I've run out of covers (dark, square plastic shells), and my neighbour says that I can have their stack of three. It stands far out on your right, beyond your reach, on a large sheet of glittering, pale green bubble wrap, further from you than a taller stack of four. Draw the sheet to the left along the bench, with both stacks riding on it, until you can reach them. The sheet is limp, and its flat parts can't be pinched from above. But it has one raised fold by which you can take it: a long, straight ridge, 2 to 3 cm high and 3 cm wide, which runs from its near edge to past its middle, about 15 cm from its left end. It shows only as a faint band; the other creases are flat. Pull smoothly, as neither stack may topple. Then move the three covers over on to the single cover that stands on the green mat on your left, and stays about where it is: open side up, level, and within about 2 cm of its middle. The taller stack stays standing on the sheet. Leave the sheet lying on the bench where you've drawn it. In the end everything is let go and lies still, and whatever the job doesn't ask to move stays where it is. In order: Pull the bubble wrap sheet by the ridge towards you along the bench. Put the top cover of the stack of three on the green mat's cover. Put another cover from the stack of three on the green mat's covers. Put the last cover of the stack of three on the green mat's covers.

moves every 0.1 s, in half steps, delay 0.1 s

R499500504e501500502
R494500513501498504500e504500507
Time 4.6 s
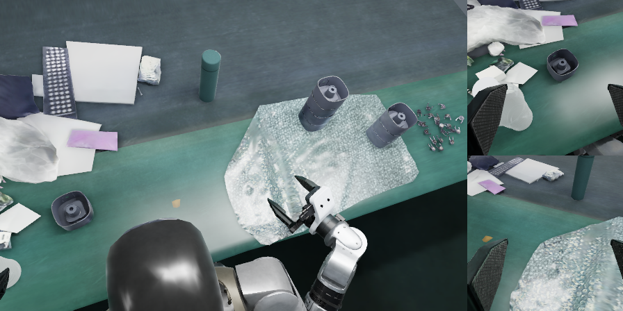C563 R555670313439527575577498564083e564673242 L422650266505559580600497496082e436647204

R488498528501498511500e510500517
R479498542501496517500e515498527
R471500556498496520500e519496537
R465506565493496523500e523494544
R458514571489498524500e523492550
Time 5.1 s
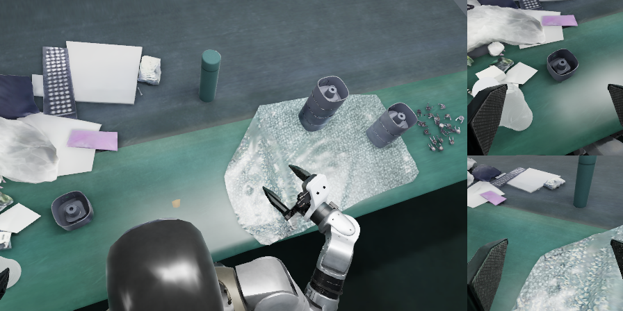C563 R551671322436521574576506565083e567672248 L422650266505559580600497496082e436647204

R455524575481500522500e524488555
R455536575476504518500e523484559
R458550571469508512500e522478561
R466566567463512506500e518474559
R476576560459516497500e518470561
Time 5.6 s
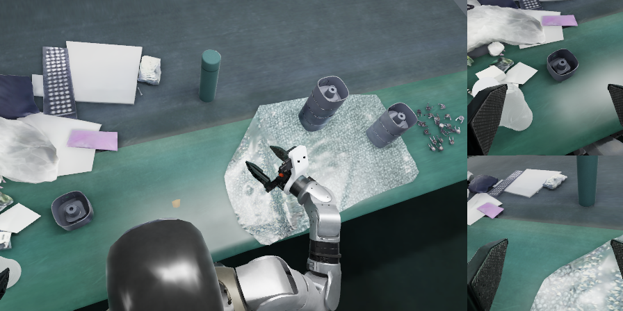C563 R542679338437529572578524558083e572668260 L422650266505559580600497496082e436647204

R493584552458522488500e514468558
R513590541458526479500e512464553
R532590532460530472500e511462549
R553584524464532467500e509462542
R568570516469534464500e506462537
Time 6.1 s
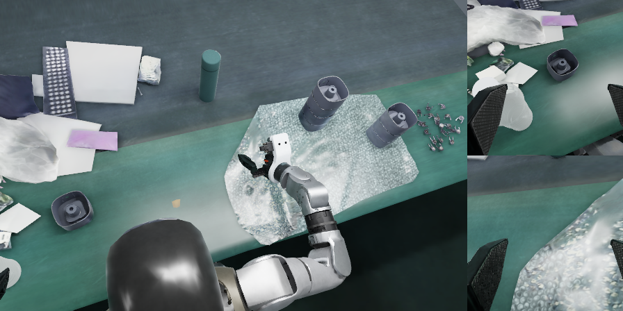C563 R546699346459560568591522535083e575661271 L422650266505559580600497496082e436647204

R578556510473534463500e505464533
R579540506478532467500e503468526
R576526503484528470500e502474521
R563512504488522476500e502478515
R543500504494514484500e501484511
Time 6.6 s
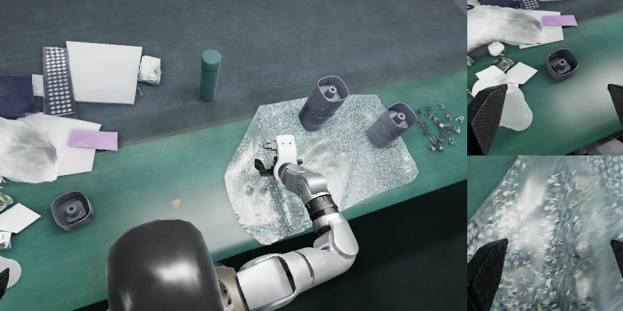C563 R563709345490578561599502513083e576655277 L422650266505559580600497496082e436647204

R521494506500508494500e500492506
R508490509
R505488510
R504488509
R503488511
R503486511
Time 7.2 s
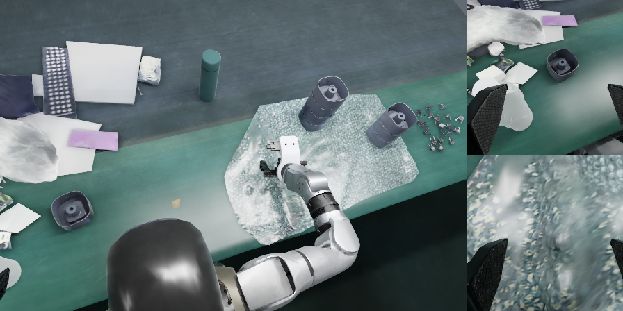C563 R565710344494580560599499510083e576654277 L422650266505559580600497496082e436647204

R502488509
R502490507
R500492506
R501496504
hold
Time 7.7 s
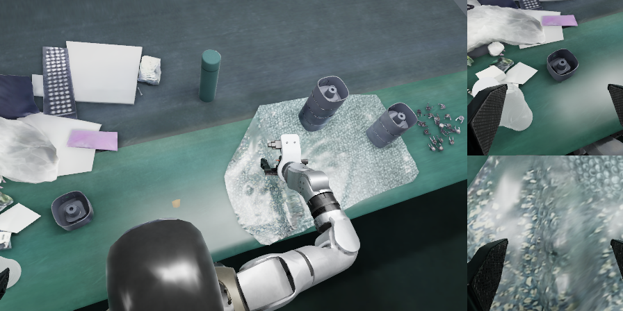C563 R565708346494579562600499510083e576653278 L422650266505559580600497496082e436647204

hold
hold
hold
R500504500498500499478
R502510501498500499478
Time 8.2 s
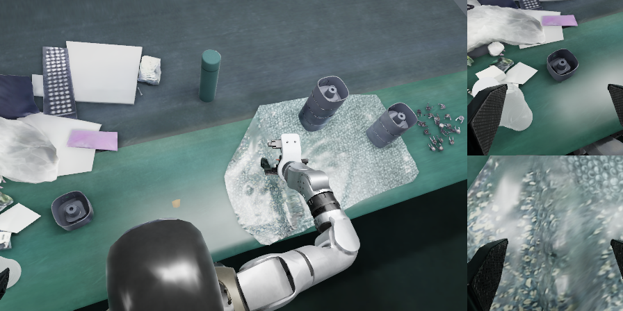C563 R565708346495578562600499509074e576653278 L422650266505559580600497496082e436647204

R502516499498500499487
R502520494
R499516496
R499516498
R499518496
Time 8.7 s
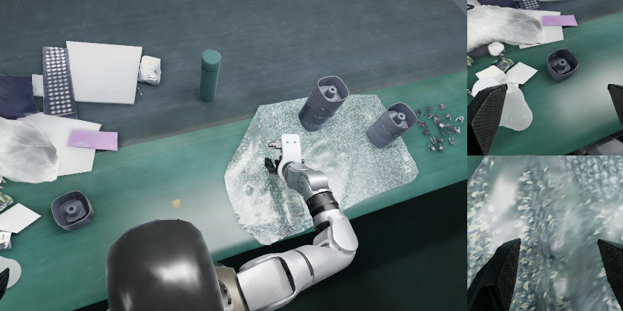C563 R566710346495579562600499509061e576654278 L422650266505559580600497496082e436647204

R501520498
R501518498
R501516498
R499516498
R499518498
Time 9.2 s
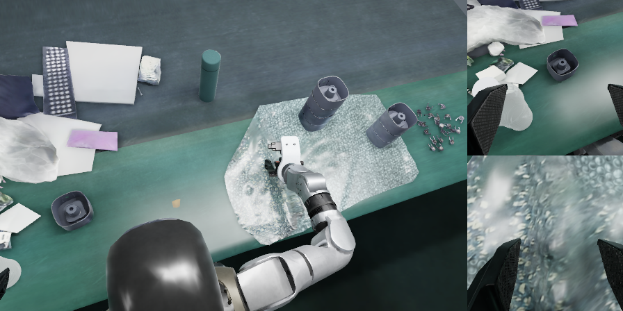C563 R566713346495579561600499509061e575656278 L422650266505559580600497496082e436647204

R497520497
R499518498
R497516497
R497516497
R497518497
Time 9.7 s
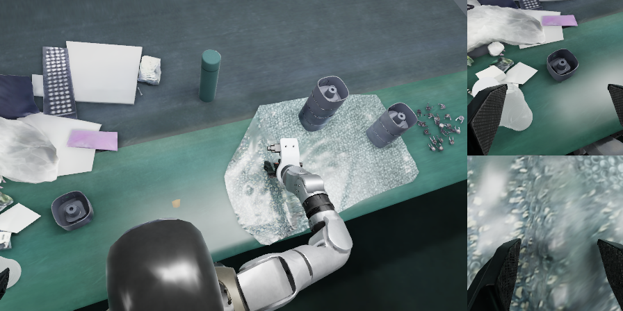C563 R566715346495579561600499509061e574657279 L422650266505559580600497496082e436647204

R497518497
R497518497
R497516497
R497516497
R497518497
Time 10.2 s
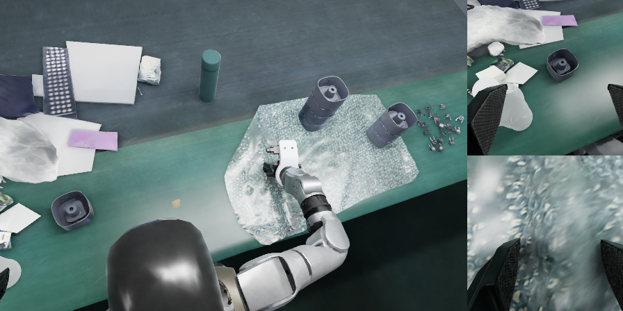C563 R567718346495579562600499509061e573658279 L422650266505559580600497496082e436647204

R497520497
R500500500500500500500
R500500500
hold
R498504499
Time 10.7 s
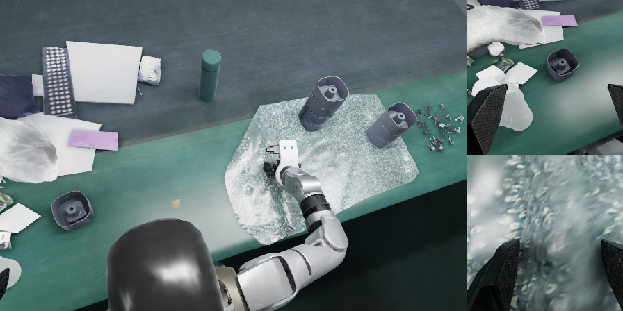C563 R567718347495578562600499509061e573659279 L422650266505559580600497496082e436647204

R497504497
R497504497
R495504496
R497504497
R497504497500498500460
R497504497500500500460
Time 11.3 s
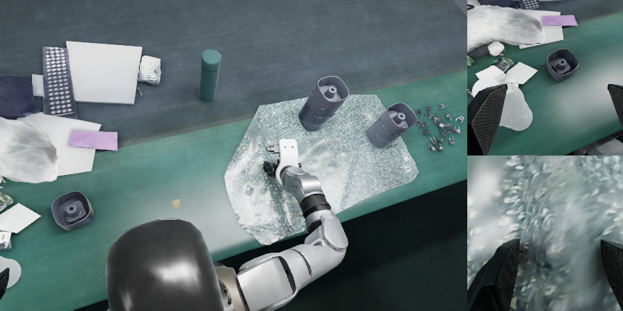C563 R567718347495578562600499509048e573659279 L422650266505559580600497496082e436647204

R499502498500500500460
R503504497500500500472
R505502497500500500475
R504502499500500500475
R502502499498502499475
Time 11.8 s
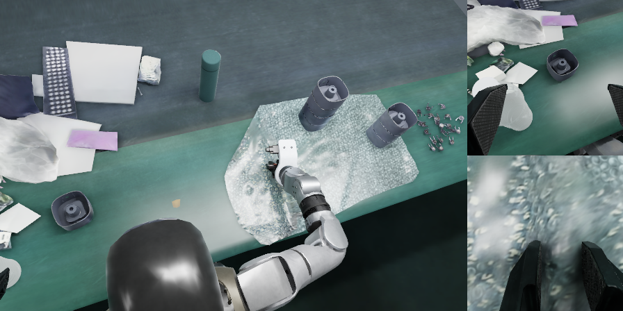C563 R566718347494578563600500510027e573659279 L422650266505559580600497496082e436647204

R497502497
R491500495
R477500493
R465500492500498500490
R445500488
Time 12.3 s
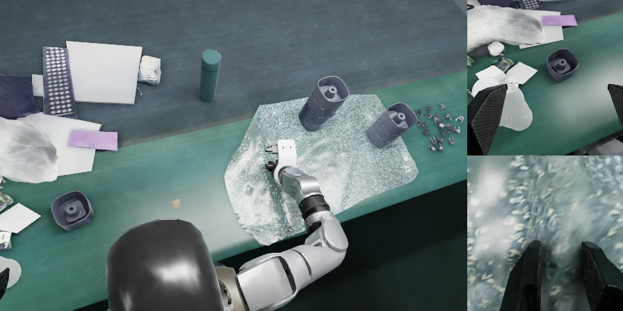C563 R566717347499577563600496507027e573659279 L422650266505559580600497496082e436647204

R429502486498494506490
R408504480497492510490
R402504478496492507490
R395502476496492507490
R393502475496492507490
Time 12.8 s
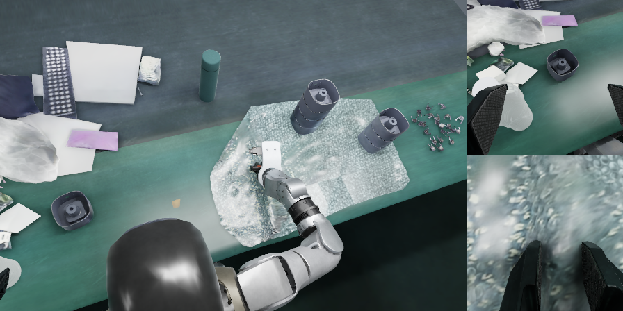C563 R553717345499577564600495507027e571663278 L422650266505559580600497496082e436647204

R418502480496490507490
R419504478496490507474
R415504477496492505474
R421504479498490508474
R417504478496490507490
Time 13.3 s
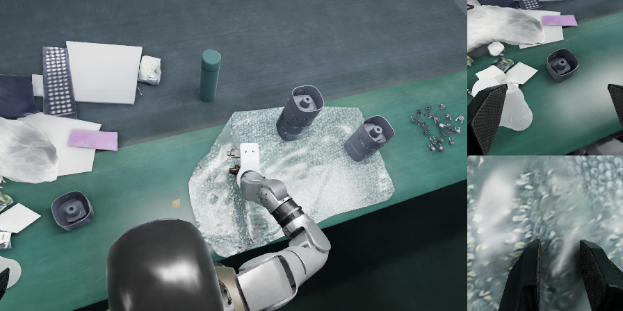C563 R538716342497577564600497508027e566668279 L422650266505559580600497496082e436647204

R413504477497490503490
R419504478496490507483
R408506473495486509491
R399510467493486508500
R434494489501494502500
